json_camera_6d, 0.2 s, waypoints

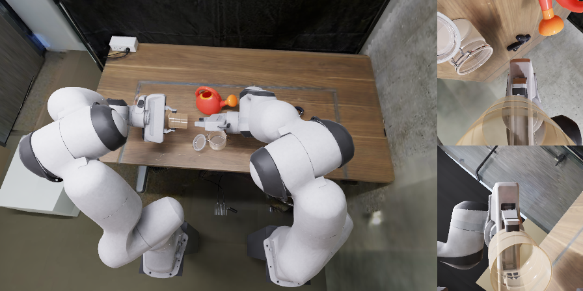R -76 -98 1012, -99 -4 10, 10 -26 96, 78. L -186 -105 1024, 99 10 6, 11 -95 -30, 62. Camera 1100, 0 -38 -92
{"right": {"position": [-0.076, -0.098, 1.012], "rotation": [0.010, -0.964, -0.266, 0.101, -0.264, 0.959], "gripper": 0.078}, "left": {"position": [-0.186, -0.105, 1.024], "rotation": [-0.032, -0.302, 0.953, 0.113, -0.948, -0.296], "gripper": 0.062}}

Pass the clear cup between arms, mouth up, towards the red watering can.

{"right": {"position": [-0.088, -0.101, 1.021], "rotation": [0.041, -0.956, -0.289, 0.064, -0.286, 0.956], "gripper": 0.078}, "left": {"position": [-0.182, -0.106, 1.024], "rotation": [0.027, -0.298, 0.954, 0.064, -0.952, -0.299], "gripper": 0.060}}
